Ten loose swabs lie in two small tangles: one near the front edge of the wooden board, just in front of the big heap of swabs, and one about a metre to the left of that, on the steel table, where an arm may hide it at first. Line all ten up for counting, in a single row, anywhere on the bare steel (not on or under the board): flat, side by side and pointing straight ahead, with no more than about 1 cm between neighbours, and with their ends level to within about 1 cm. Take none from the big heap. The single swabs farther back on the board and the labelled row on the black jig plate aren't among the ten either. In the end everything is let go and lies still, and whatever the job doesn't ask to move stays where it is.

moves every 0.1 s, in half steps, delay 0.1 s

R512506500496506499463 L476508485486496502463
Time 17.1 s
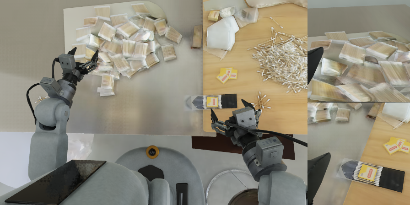C574 R535660287477557579597503526099e532615139 L409665349520529594598499479099e386658191

R522512501494512499463 L452514470473494506463
R525510505494514499472 L441506466469492506472e443490512
R525510505494516499490e523490503 L443506465469492506490e289434540
R525510507494516499500e531484502 L443506467469492508500
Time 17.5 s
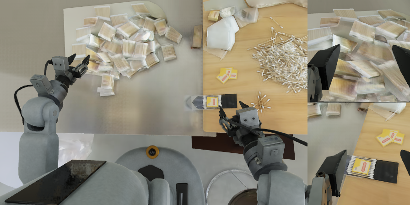C574 R540662287485560578598503517063e532616139 L401668343516546587599497484063e376655193

R520518497490512497500 L438522458461494511500e239350583
R522518497490514497500 L431528453457492512500e292344586
R523512503494514499500 L423524454457492512500e343350582
R521510507496514501500e530494510 L426518459461492511500e390366569
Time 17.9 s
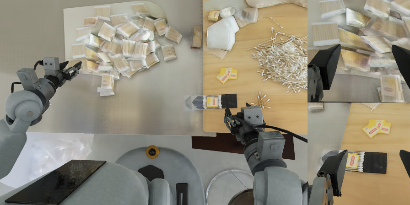C574 R545666286494566575600502507062e536615140 L390672336510567574599497490063e337633205

R523514507494514501500e550480509 L433512469467492508500
R522522499490512499500 L441518470466494505500
R524524495490514499500 L437518470467492506500e452394551
R524522497490514499500e563466516 L432516475483494506500
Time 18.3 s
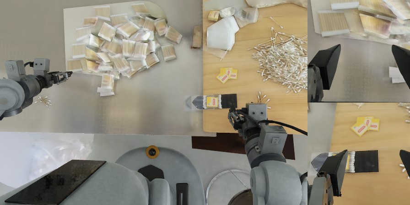C574 R550668288502569573600502495062e543614142 L379676328504584554600498495063e321610215

R522522497490514499500e567464519 L434516475
R522524497490514499500 L437526466
R522524497490514501500 L439526466
R522520501492514501500e544488526 L439524468e488392498
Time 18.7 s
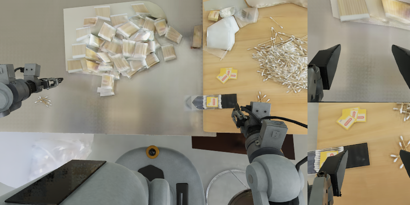C574 R555672287509574567599502484062e552610146 L366680322502586550600500496063e314589215

R525516505492512499500e546488528 L437526466
R522520501492512501500 L435526468
R525520503492514501500 L435526468
R523518505492516501500e531504532 L437528466
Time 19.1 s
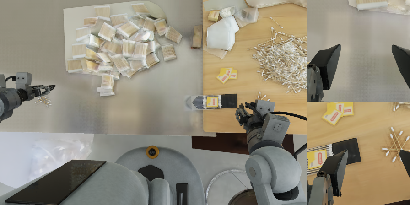C574 R560676286515578561597501474062e559609151 L355684316502586550600500496063e313570215

R521518507492514501500e537498533 L437528468
R523518505494514501500 L437530470
R525518505494514503500 L435530468
R521520505492514503500e535494536 L434530471
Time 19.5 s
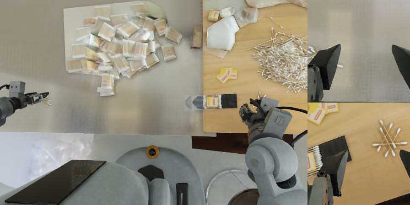C574 R564681287520581555593501464062e564610156 L344690310502586550600499496063e314561216

R523520505492516503500e546482540 L434530473
R523518505494512501500 L440530474
R519516504494510501500 L449526479
R515512504496510501500e536476531 L457520484
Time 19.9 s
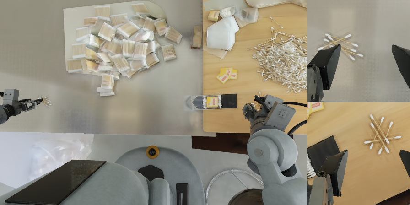C574 R568685286524585548589501455062e570609162 L333696305502587550600500496063e315558217

R507504507e544456530 L473510492
R508508499496502499500 L479510491
R507514491494504501500 L481510492
R510510497e529464522 L477512491
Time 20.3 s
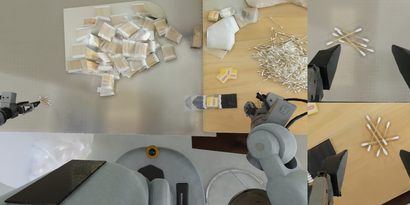C574 R570686287525586545587500451062e575605167 L328698303502587550600500497063e315558217

R507504505500504500500e536454529 L481508494
R508506497 L485508494
R505510493496504501500 L487508494
R505508495e519476518 L487508494
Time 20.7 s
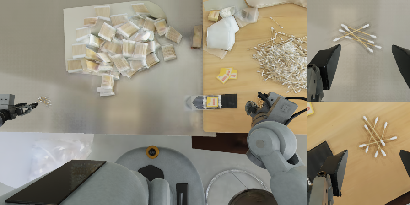C574 R571687287526586544586500449062e580600171 L325700302501587550600500497063e315558218

R506504501498502500500e521472521 L487508496
R506504499 L490506497
R503506496 L494502499
R501504496
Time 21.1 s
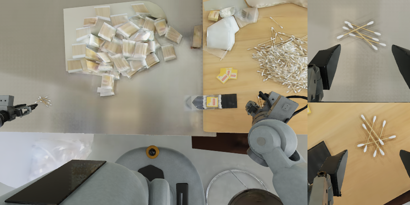C574 R572688288526586543585500448062e582597174 L323701301501587550600500497063e315559218

R501502496
R501502496
hold
hold
hold
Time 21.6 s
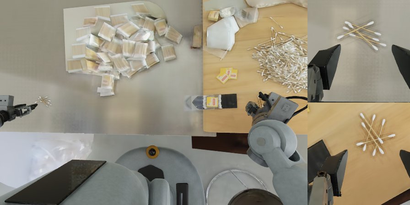C574 R572688287526587542585500448062e582597173 L323701301501587550600500497063e315559218

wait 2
L497500504498514500500
L493500509496530501500
L482500515496532503500
L480500515496532503500
L482500513496532501500
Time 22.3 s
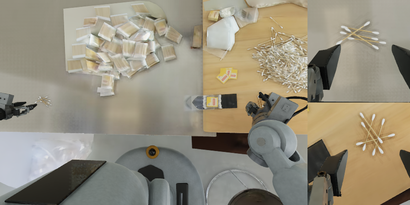C574 R572688287526587542585500448062e582597173 L323701302511588546597500476063e314560218

L480500515498532502500
L480500515498532502500
L482502515496530503500
L478500517497530504500
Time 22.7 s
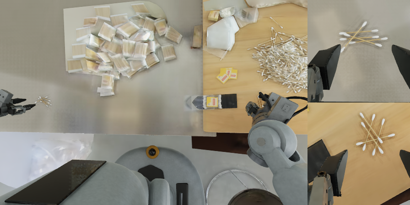C574 R572688287526587542585500448062e582597173 L321701304522589540588500453063e314566217

L482500519498530502500
L483498522500530502500
L481500521500532502500
L483500522500532502500
